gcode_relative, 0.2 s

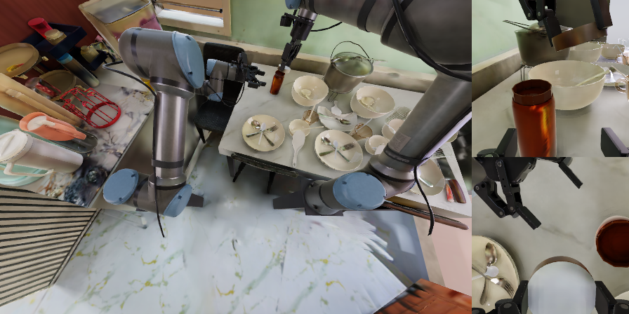R 608 -223 203, -27 22 -94, 72 -60 -35, 62. L 633 -141 119, 4 -97 -23, -100 -3 -3, 79. Camera -70 3 648, 38 2 -92, 2 -100 -1

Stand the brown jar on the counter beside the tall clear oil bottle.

T1 G91 G1 X3.7 Y-3.8 Z-2.5 A-0.9 B-1.5 C-0.1 S48.5
T2 G91 G1 X7.1 Y-3.3 Z-6.2 A0.2 B0.3 C-1.3 S79.1
